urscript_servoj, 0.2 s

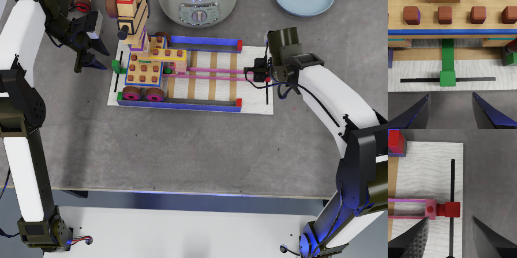R joints 13 104 73 -28 8 15, 441 -217 70, 50 0 -87, -2 -100 -1, 42. L joints 2 138 129 -81 27 94, 471 244 64, -3 -47 -88, -100 3 2, 41. Camera -2 -28 795, 35 2 -94, 3 -100 -1
servoj([0.2350, 1.8092, 1.2813, -0.4969, 0.1364, 0.2618]) # right
rq_move(132) # right
servoj([0.0349, 2.4098, 2.2452, -1.4175, 0.4713, 1.6403]) # left
rq_move(136) # left

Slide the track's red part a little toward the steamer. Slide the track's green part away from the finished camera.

servoj([0.2355, 1.8152, 1.2790, -0.4942, 0.1479, 0.2681]) # right
rq_move(129) # right
servoj([0.0305, 2.4134, 2.2617, -1.4137, 0.4977, 1.6442]) # left
rq_move(139) # left
